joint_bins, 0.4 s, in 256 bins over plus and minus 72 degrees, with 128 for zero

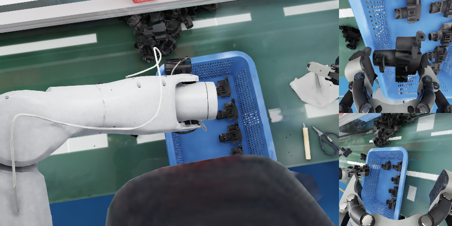R joints -88 -53 132 -118 -7 2 86, 391 -378 320, 69 49 -53, 19 -83 -52, 121. L joints -23 -90 29 -93 -87 57 -5, 360 -53 167, 17 -2 -98, -7 -100 1, 75. Camera 189 14 1007, 19 -3 -98, -14 -99 0

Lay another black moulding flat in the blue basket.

128 128 128 128 128 128 128 255 146 110 136 147 107 122 153 71
